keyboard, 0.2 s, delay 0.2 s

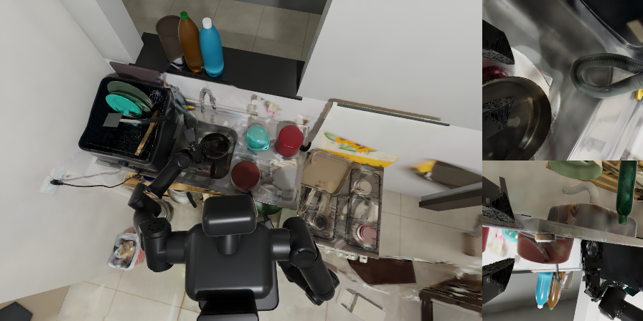R 121 1325 125, -44 -9 89, -12 -98 -16, 49. L -261 1325 534, -11 85 51, 94 -7 32, 45. Camera 1450, -1 95 32, 100 1 0

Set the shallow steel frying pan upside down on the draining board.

L> a1 f3 x1
